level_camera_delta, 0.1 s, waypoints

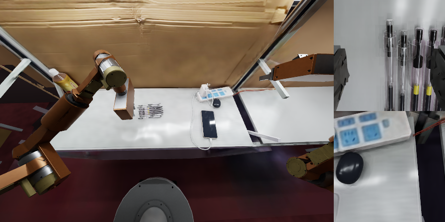R 398 266 284, 1 81 58, 100 0 -1, 84. L -165 460 250, 0 100 0, -10 0 100, 32. Base. Camera 558, 1 88 48, 100 -1 0

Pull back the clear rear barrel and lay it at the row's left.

R500499501500500500500 L496535499500500499490 B500500500
